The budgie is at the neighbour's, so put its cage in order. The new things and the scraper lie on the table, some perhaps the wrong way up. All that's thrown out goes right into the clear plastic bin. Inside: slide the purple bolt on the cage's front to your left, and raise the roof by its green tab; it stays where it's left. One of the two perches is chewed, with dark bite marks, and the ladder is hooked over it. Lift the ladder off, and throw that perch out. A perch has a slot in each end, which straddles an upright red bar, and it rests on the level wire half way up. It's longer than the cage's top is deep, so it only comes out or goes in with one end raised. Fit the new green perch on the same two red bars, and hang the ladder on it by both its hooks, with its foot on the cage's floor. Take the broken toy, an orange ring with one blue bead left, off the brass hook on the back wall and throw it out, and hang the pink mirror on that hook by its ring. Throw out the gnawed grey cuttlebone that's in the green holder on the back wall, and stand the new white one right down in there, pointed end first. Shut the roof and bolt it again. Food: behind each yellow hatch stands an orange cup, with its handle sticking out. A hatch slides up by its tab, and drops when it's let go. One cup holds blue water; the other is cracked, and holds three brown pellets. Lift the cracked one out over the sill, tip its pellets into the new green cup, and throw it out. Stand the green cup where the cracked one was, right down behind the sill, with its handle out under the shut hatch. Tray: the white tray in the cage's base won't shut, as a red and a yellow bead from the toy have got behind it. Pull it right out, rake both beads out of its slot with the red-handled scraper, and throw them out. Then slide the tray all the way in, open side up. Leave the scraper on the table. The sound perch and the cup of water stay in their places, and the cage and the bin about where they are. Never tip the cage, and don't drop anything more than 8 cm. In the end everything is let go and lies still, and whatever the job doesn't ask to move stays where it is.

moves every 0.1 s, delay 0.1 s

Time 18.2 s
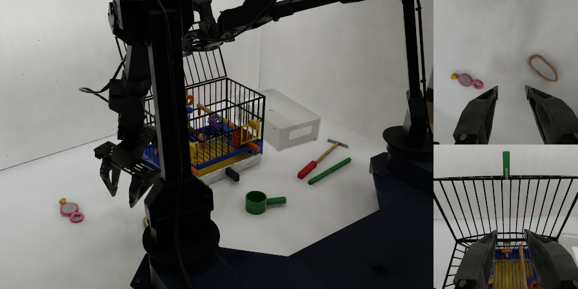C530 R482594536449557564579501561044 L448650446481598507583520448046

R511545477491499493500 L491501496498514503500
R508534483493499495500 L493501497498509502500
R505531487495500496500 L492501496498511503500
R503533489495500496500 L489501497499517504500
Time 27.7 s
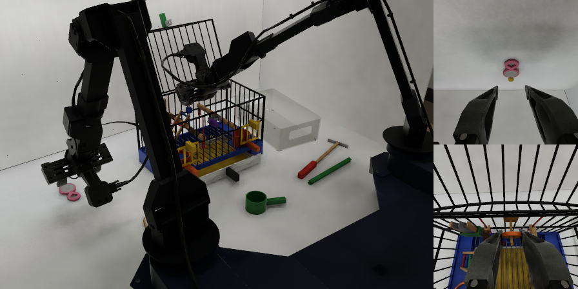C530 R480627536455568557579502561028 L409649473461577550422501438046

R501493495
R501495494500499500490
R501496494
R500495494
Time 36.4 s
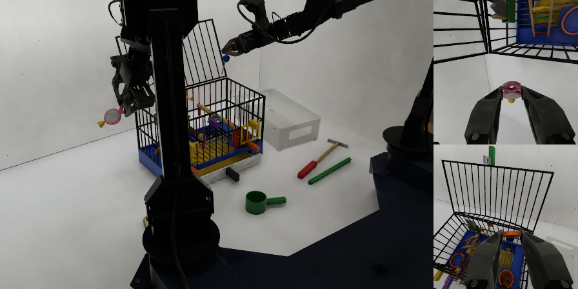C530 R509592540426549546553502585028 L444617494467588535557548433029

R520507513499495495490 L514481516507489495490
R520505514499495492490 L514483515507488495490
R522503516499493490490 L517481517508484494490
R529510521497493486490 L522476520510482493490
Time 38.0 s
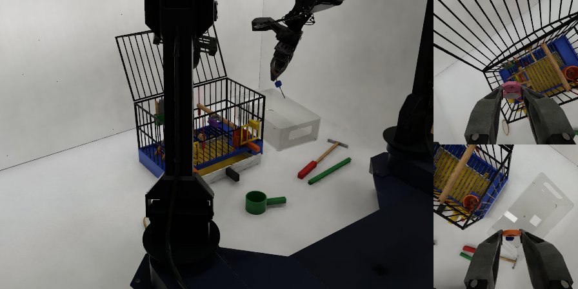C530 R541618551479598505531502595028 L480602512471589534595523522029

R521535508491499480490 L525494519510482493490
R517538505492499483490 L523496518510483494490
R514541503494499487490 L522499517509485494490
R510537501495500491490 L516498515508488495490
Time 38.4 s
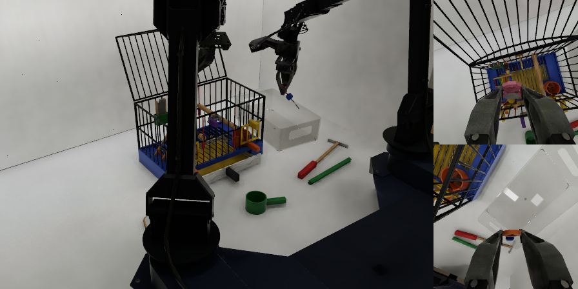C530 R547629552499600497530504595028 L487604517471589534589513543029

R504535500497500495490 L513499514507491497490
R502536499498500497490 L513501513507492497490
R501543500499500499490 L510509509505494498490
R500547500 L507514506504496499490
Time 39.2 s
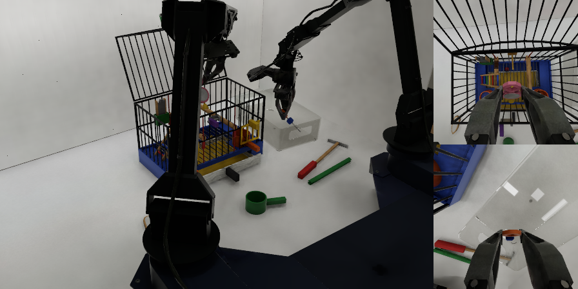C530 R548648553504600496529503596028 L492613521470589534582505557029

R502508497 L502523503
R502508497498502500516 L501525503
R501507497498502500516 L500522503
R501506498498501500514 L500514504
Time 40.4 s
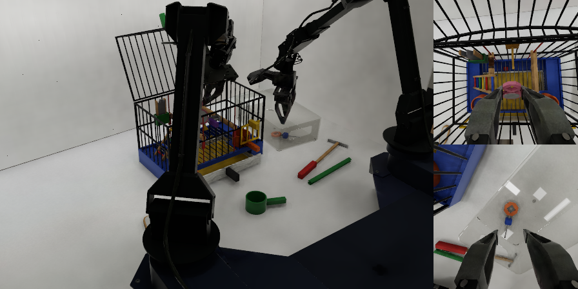C530 R548650552504600494530505595042 L492628522470589534582506557029

L495494514504500499490
L495494514504500500490
L496493513504500500490
L497491511504501500490
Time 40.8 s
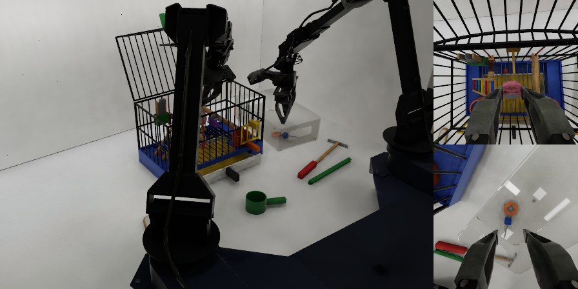C530 R548650552504600494530505595042 L491629524470589534581505558029

L498491509503501500490
L498490509503501500490
L499490509503501500490
L498490508503500500490
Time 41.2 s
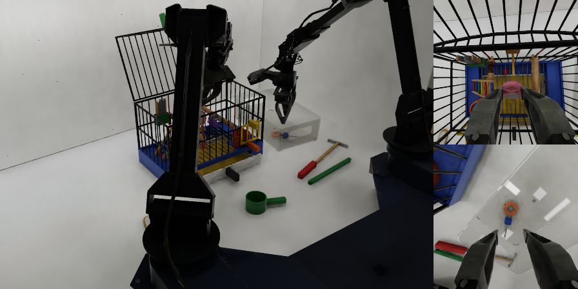C530 R548650552504600494530505595042 L490629525470589535582505557029

L499492506503500500490
L499495503
L500496503
L499496502
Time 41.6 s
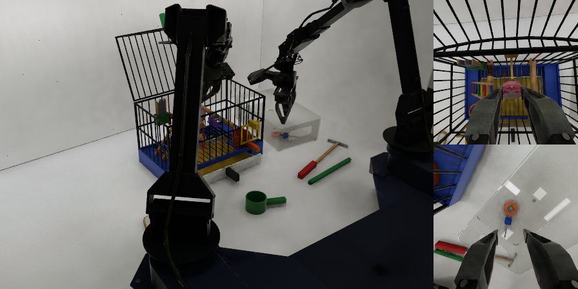C530 R548650552504600494530505595042 L490628526470588537582504557029

L500497501
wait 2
L499500502
L497500504
L497502506
L495504506500500500490
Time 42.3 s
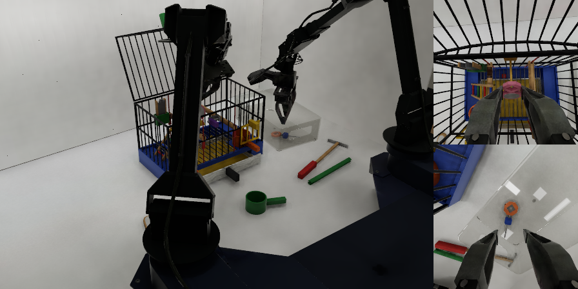C530 R548650552504600494530505595042 L490626527470588538582503558029

L495507505
L495508505
L497508503
L498507501
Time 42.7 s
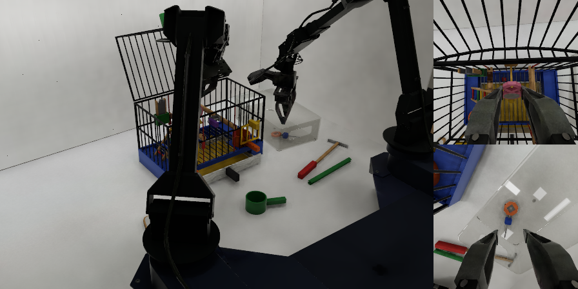C530 R548650552504600494530505595042 L488627529470587538582503558029

L499505501
L499504500
L500504500
L501503500
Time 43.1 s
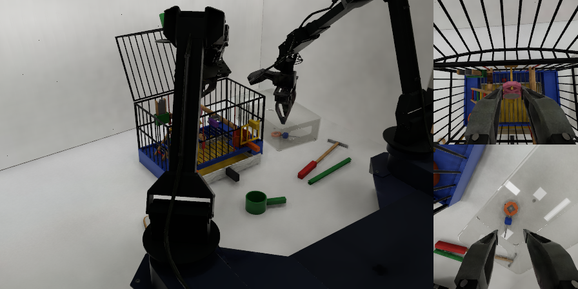C530 R548650552504600494530505595042 L488627529470587538582503558029

L501502500
hold
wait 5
L499500500503500501490
L499499500505501503490
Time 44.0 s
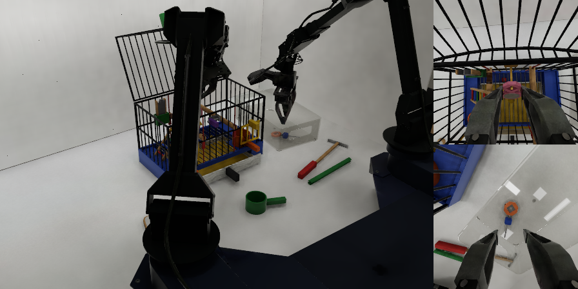C530 R548650552504600494530505595042 L488628530470587539582503557029

L498499500508501505490
L499498500510501507490
L501496501511501508490
L502497501511502508490
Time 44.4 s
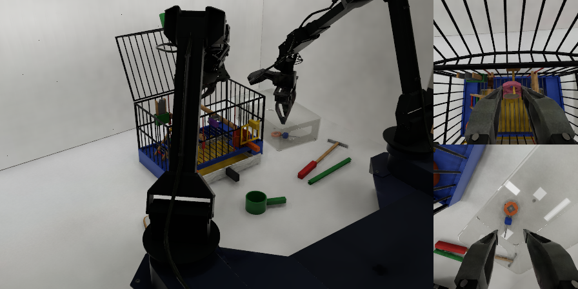C530 R548650552504600494530505595042 L486630531464582546581503558029

L501497500511502508490
L501498499511502509490
L501501498509502508490
L502503498506502507490
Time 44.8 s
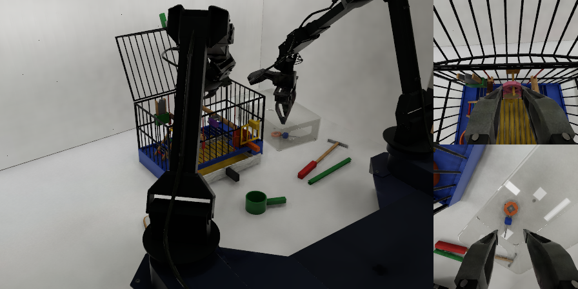C530 R548650552504600494530505595042 L485631532457571556581503559029

L501505497505502506490
L502505497503501505490
L503504499506502506490
L504502501508501507490
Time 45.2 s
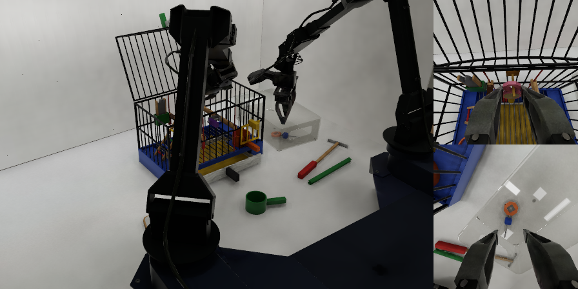C530 R548650552504600494530505595042 L484631533453562562581503559029

L504504500505502505490
L504504498501502504490
L502505496
L502506495
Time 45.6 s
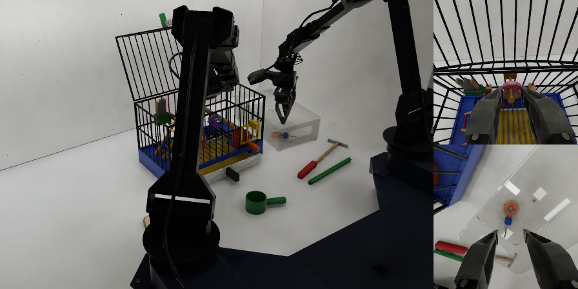C530 R548650552504600494530505595042 L485630534451557566581503558029

L503506495
L502505495
L502505495
L503503498
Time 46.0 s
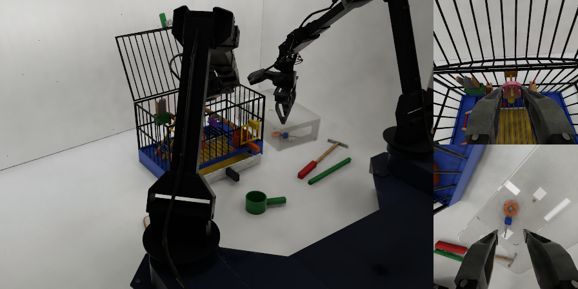C530 R548650552504600494530505595042 L485631533451557566581504558029

hold
hold
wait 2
L500500500500500500516
L500500500500500499516
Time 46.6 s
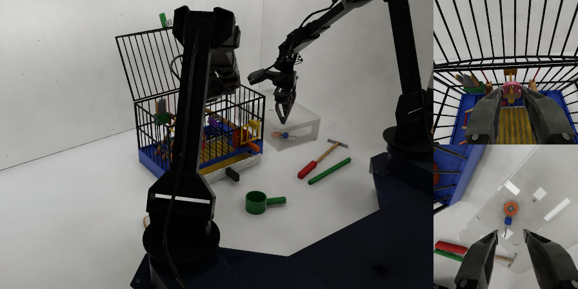C530 R548650552504600494530505595042 L485632533451557565581504558030

L499500500500500499514
hold
hold
hold
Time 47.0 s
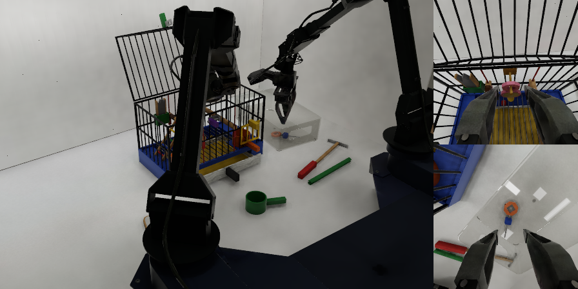C530 R548650552504600494530505595042 L486632533451558565582504558044

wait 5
L506486493501500500500
L510476485502500500500
L511474488
L511476492
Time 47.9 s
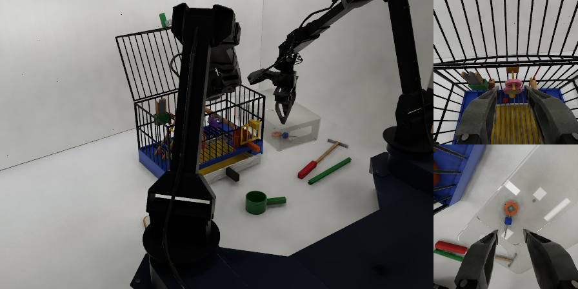C530 R548650552504600494530505595042 L487627530451557566581503558044

L509478492
L506474492
L506474492
R497485500501500501500 L504480493500500500500
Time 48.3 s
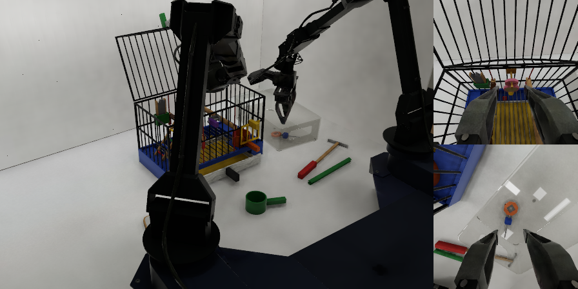C530 R548650552504600494530505595042 L489620527451557566581503558044

R494471500502501501500 L501485493499500500500
R490460500503502502500 L500489493498500500500
R489466501503501502500 L500492494
R483466500504502504500 L500493494498500499500
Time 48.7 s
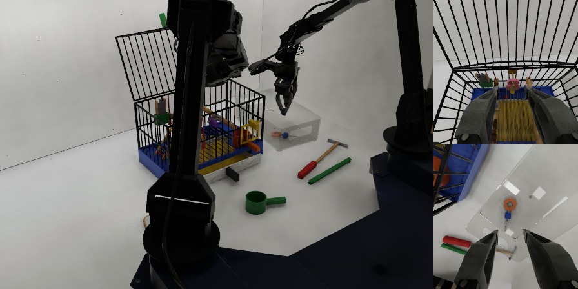C530 R548642552504600495532504595042 L489617525451558565581503559044

R478465500505504505500 L498493492497500499500
R475460500506506506500 L496493491497500499500
R479469500505504505500 L496494493
R477468499505504506507 L493495489496499499500
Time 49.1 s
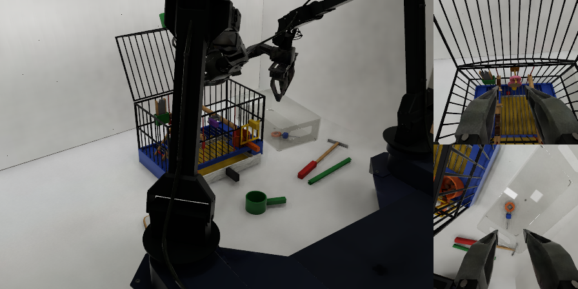C530 R543631552499600500537500593042 L489616522452561563581504558044

R475466498505505507507 L490496485494500499500
R471461497506506507500 L488495482493499498500
R477470498504504506500 L491496486495499498500
R474472496505504506500 L489496482493499497500
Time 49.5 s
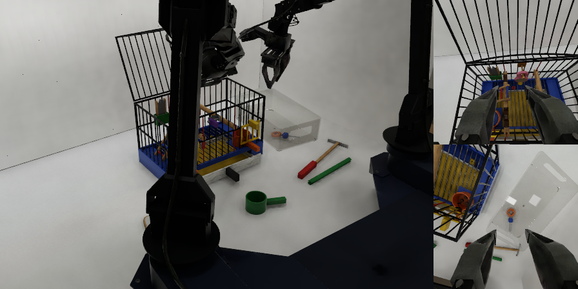C530 R537620551493600505544498590049 L486614517453566559581507558044

R470472494506505507500 L486497475490499496500
R464468493507506508500 L483496471489499495500
R472477495505503506500 L487497480493498497500
R471486492504503505505 L488498478491499496500
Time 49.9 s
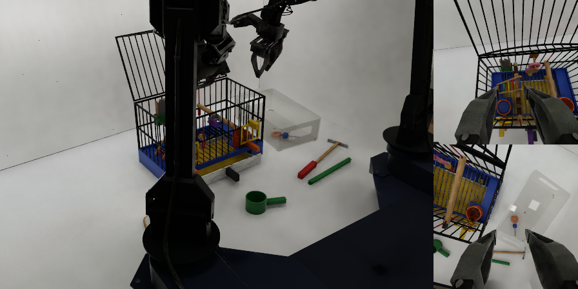C530 R529611549487599511551497586049 L482613509455574551581510557044

R466491490505505505505 L486499471488500495500
R463493488505504505500 L483499470488499494500
R459495485505504505500 L482500469488498494500
R458498485504505505500 L484500470488500494500
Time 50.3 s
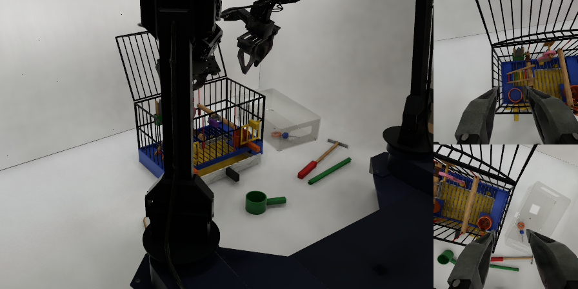C530 R519607545482597518558495581053 L476612498460583539582514555044

R455498483505505506500 L485500469487501494500
R467500488504503504500 L489502478491500495500
R466500488504502504506 L490504478491500495500
R463501487504504505506 L490505475490501494500
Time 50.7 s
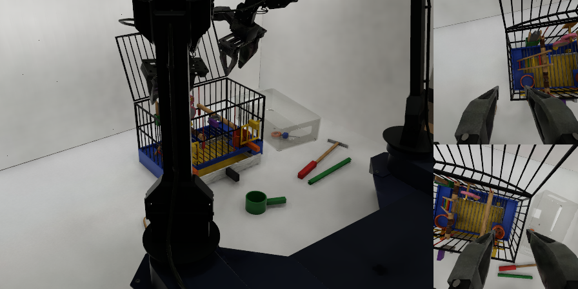C530 R508607541479595523563495577055 L472611488466590528584516552044

R456500483505505507500 L487506470488501494500
R465500485504502505500 L489504478491500495500
R466501485504502505500 L492507480491500495500
R463501485504504506500 L493511479489501494500
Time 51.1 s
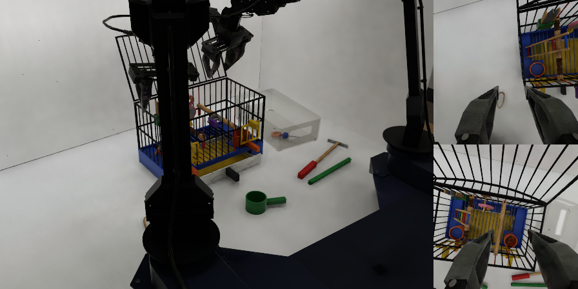C530 R499607536475593528567496574058 L468612480471594518585517550044

R457501481505505507500 L492513476488501493500
R466500483504502505500 L493510482491499495500
R466501482505501506500 L496513484491500495500
R463500484505504507500 L498518483489501494500
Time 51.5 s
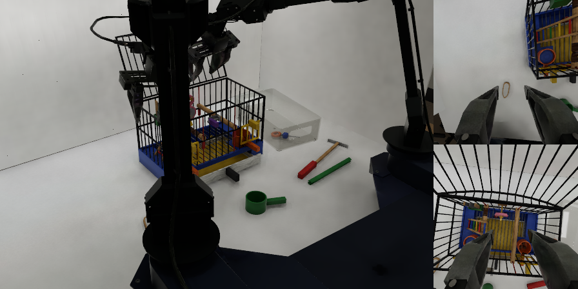C530 R488607531471590534572497569058 L466614473477597508587517547044

R458501480506504508500 L496523480487501492500
R466501482504502506500 L496519485490500494500
R467502481505502506500 L498522484489501494500
R464505483505503507500 L500527481487502492500
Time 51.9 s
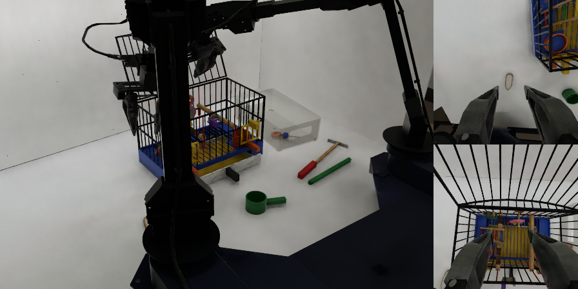C530 R477607525466585541577500564058 L465619466485599495589516543044

R461505480506503508500 L499530479486502491500
R469507484504501506500 L499533477485502491500
R480510490503500503500 L500535476484503490500
R488508497 L501529481487503492500
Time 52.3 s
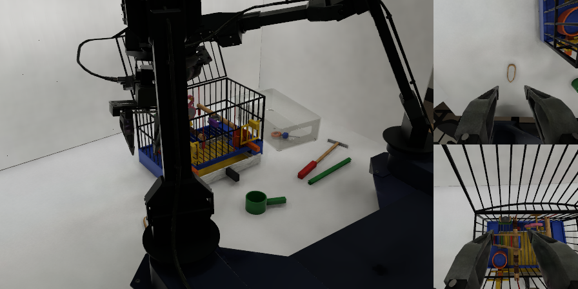C530 R469610520463581545579502561058 L464627460493598481592513538044

R492505500 L500528485487502491500
R493503500 L500531487485502489500
R494501499 L501531491483500487500
R494501500 L501528498482498487500
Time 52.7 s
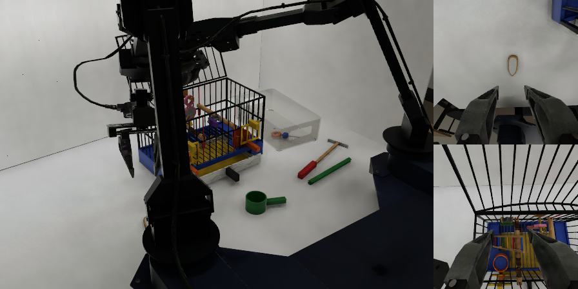C530 R468612520463581546579501561058 L464637454503593465594509532044

R495500500 L502525500486498490500
R495500500 L503522499491498493500
R495499499 L502518499495499495500
R495500499 L501515499496499496500
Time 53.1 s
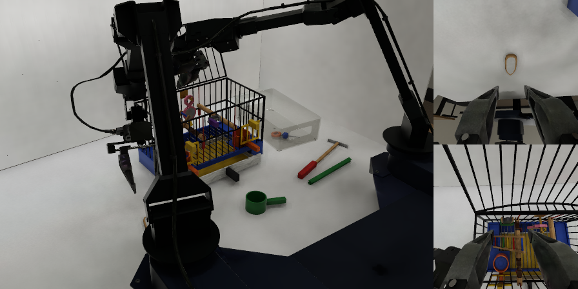C530 R468612520463581546579501561058 L465644453514586451594503533044

R496499500 L501513500496499496500
R497500499 L502511500497500497500
R498499498 L501510500497499497500
R499499499 L500509501498499498500
